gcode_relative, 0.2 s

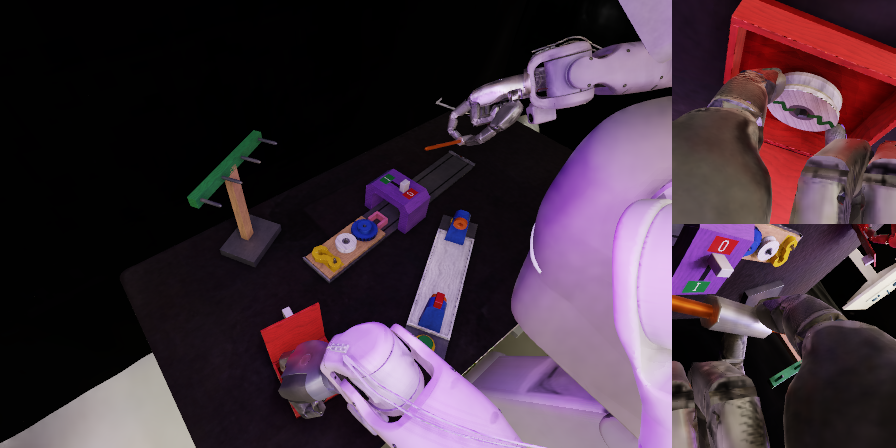R 410 -101 214, -3 57 -82, -100 6 7, 14, tips -53 -84 193, -47 -102 193, -28 -77 100, -9 -79 93, 10 -87 83. L 276 407 28, 5 -3 -100, 60 80 1, 44, tips -53 71 198, -53 126 200, -23 75 103, -3 77 97, 16 85 87. Camera 59 525 703, 52 -42 -75, -63 -78 -1

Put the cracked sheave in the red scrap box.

T1 G91 G1 X0.0 Y0.0 Z0.0 A0.0 B0.0 C0.0 S0.0
T2 G91 G1 X0.3 Y0.4 Z0.0 A0.0 B0.5 C-0.4 S43.7
